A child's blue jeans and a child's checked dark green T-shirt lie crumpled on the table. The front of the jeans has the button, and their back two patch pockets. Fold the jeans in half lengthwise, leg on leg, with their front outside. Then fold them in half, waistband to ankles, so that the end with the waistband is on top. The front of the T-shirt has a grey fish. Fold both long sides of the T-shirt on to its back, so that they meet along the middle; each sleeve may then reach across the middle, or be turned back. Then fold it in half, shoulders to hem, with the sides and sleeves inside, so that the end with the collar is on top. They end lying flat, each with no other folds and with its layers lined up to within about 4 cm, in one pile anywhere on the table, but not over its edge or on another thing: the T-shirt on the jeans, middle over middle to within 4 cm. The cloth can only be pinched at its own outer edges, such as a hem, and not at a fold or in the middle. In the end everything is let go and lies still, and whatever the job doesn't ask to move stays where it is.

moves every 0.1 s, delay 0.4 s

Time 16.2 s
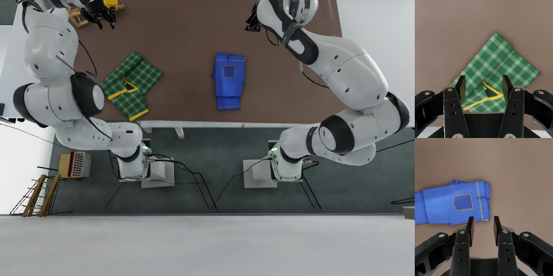C576 R542708429470594518517487598030e603646305 L388720438500600500600500504050e400647319

R465578534493500489500
R463577534493500489500
R465570530494500491500
R469563525495501493500
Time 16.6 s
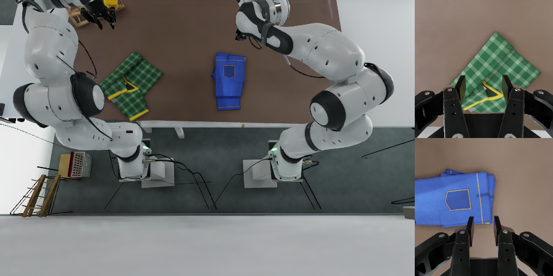C576 R535732436483598509512493599030e598647324 L388720438500600500600500504050e400647319

R477553517496501496500
R484545511498501497500
R491535507
R493529504
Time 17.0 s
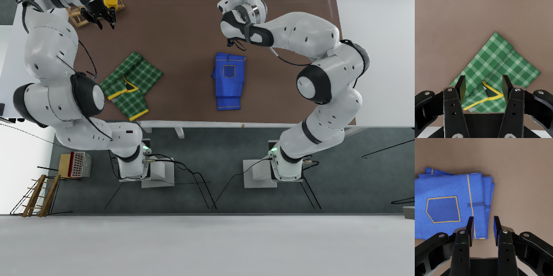C576 R528755445496600502510499599030e592654346 L388720438500600500600500504050e400647319

R494518503
R494510502502502501500
R495503501502502501500
R495501501503502501500
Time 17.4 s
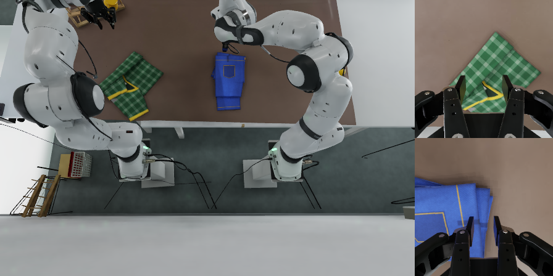C576 R524770448499600497510503599030e588661358 L388720438500600500600500504050e400647319

R495500501503502501500
R496500501503502500500
R497501499
R499501498
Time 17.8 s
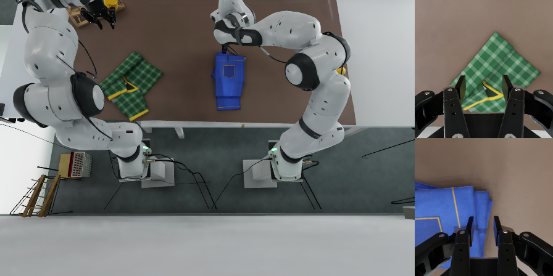C576 R524774448499600497510503599030e588662360 L388720438500600500600500504050e400647319

R501501498
R502500499
R503500499
R503499499
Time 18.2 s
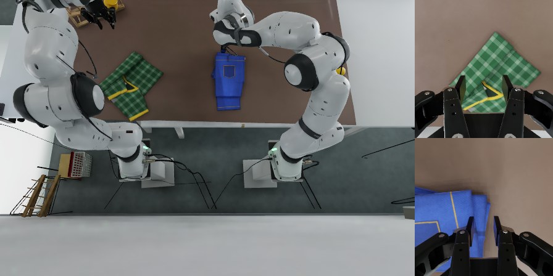C576 R522773449499600499511501599030e587662359 L388720438500600500600500504050e400647319

R502498498
R501498498
R501498499
R501498499
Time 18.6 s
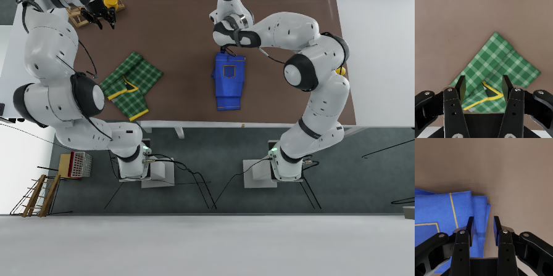C576 R522774449499600499512501599030e587662359 L388720438500600500600500504050e400647319

R501498499
hold
hold
hold
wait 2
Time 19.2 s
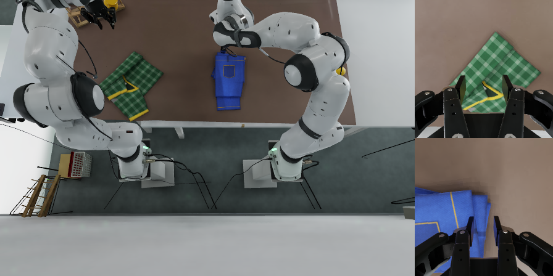C576 R523774448499600500512501599030e587662359 L388720438500600500600500504050e400647319

R500503500
R500506500
R500507500
R500510501
R499511502
R499511503
R498512503
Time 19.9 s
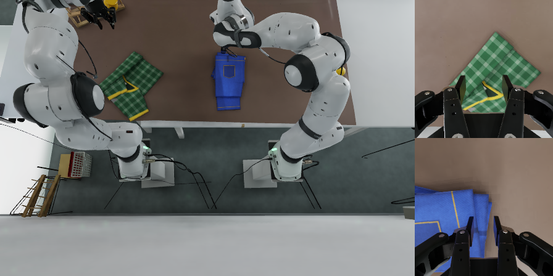C576 R523774448500600499512501599030e587661359 L388720438500600500600500504050e400647319

R498513504
R497513504
R497515505
R497516505
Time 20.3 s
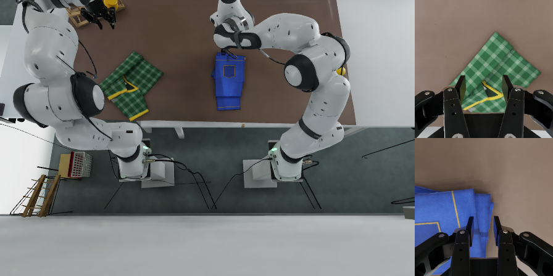C576 R523776447500600500511500599030e587661359 L388720438500600500600500504050e400647319

R496515505
R496516505
R496516505
R496515505
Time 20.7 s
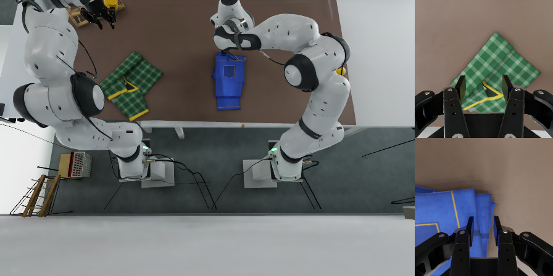C576 R524777447500600500511500599030e587662359 L388720438500600500600500504050e400647319

R496516505
R496517505
R496518505
R500500500
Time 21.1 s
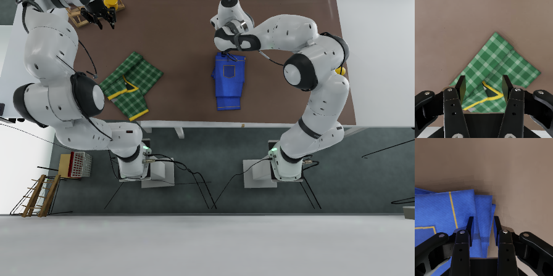C576 R524780447500600500512500599030e587662360 L388720438500600500600500504050e400647319

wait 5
R502500501
R503498503
R505499504
R507500506499501500500
R505500505
R503501503
R501501502
hold
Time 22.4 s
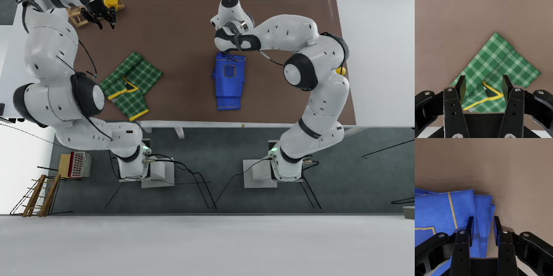C576 R524780447500600500512500599030e587662360 L388720438500600500600500504050e400647319

hold
hold
hold
hold
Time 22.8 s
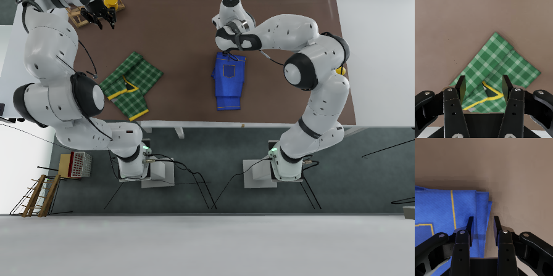C576 R525780448500600500513500599030e587662360 L388720438500600500600500504050e400647319

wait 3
R498501501
R498501501
R497501501
R497501501
R497501501
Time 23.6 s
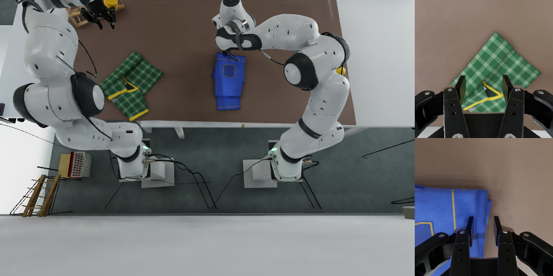C576 R526780448500600500513500599030e587662360 L388720438500600500600500504050e400647319

R498501501
hold
hold
hold
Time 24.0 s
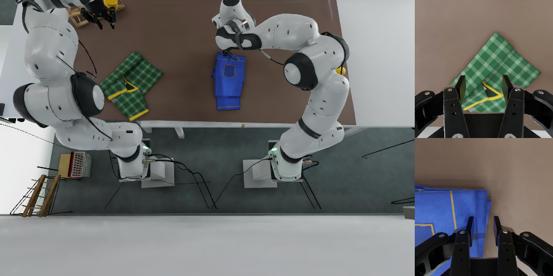C576 R526780448500600499512501599030e587663360 L388720438500600500600500504050e400647319

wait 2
R499501499501500500470
R499502499501500500470
R499502499501500500472
R500502499500500500487
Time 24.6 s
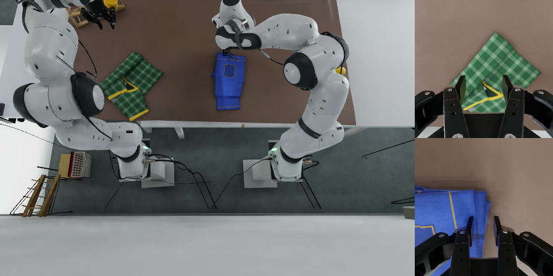C576 R525780449500600499512501599030e587663361 L388720438500600500600500504050e400647319

R500502499500500500488
R500502499500500500488
R500502499501500500488
R500502499
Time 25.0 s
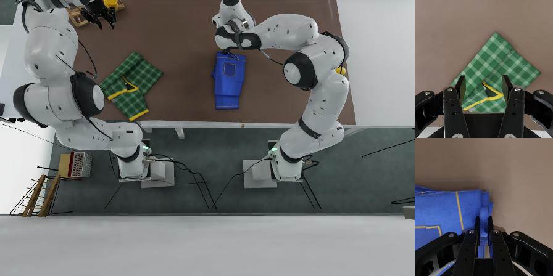C576 R525780449500600499512501599012e587663361 L388720438500600500600500504050e400647319

R500502499
R500502499
R500502499
hold
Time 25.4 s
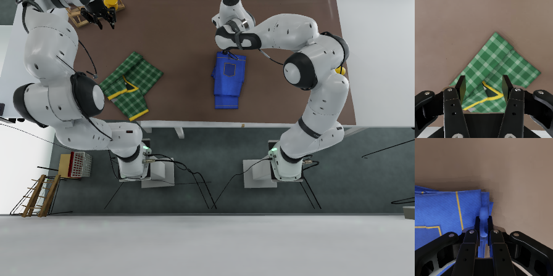C576 R525780449500600499512501599012e587663361 L388720438500600500600500504050e400647319

hold
hold
hold
hold
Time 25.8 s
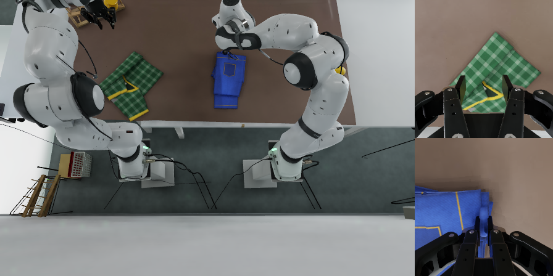C576 R525780449500600499512501599012e587663361 L388720438500600500600500504050e400647319

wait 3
R502495499
R503488499501501502490
R504473498502502505490
R506459498503502507490
R511440496505503510490
R515424494506503512490
R520414492508504513490
R523410489508505513490
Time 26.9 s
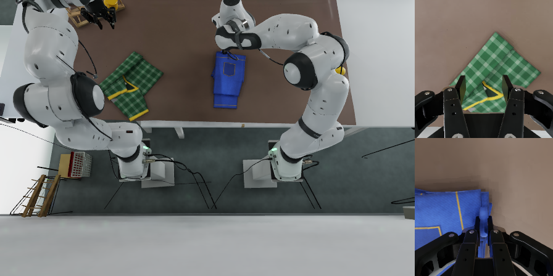C576 R524779449497600500513500599012e588662360 L388720438500600500600500504050e400647319

R527411488509508511490
R529414487509509510490
R532418486509512509490
R535420486508513508490
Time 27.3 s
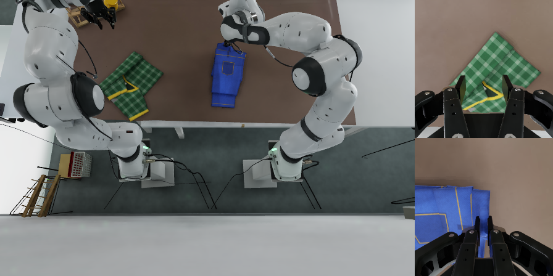C576 R526762450484599505518498598012e592656351 L388720438500600500600500504050e400647319

R540422486508515507490
R542423485507517506490
R543424483507519506490
R542424482506521506490
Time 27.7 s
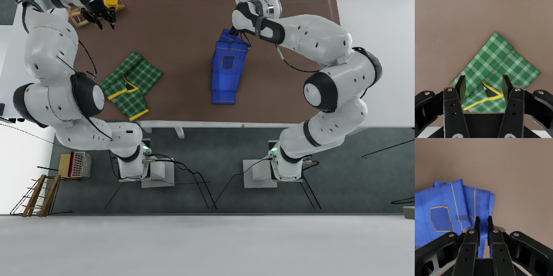C576 R532738450474595516528492596012e597649334 L388720438500600500600500504050e400647319

R542425481507521506490
R541425481507521506490
R541426481507521505490
R541426481507521505490
